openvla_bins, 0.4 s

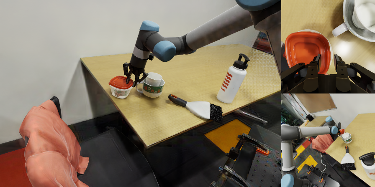R -47 -58 880, -30 76 58, 86 47 -18, 28. Camera 530, 13 -83 -54

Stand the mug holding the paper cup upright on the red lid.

136 109 113 128 128 128 87
